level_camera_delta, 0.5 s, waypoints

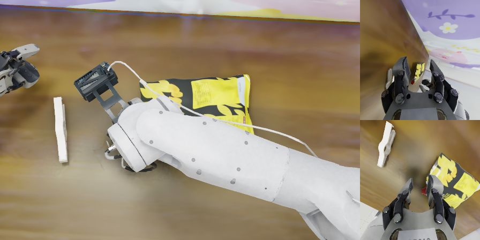R -99 947 293, -23 90 37, 81 -4 59, 34. L -288 935 417, 62 42 67, 28 -91 31, 52. Camera 1055, 0 96 30, 100 0 0

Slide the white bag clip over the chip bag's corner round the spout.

R362551430528538518501 L500500500500500500501
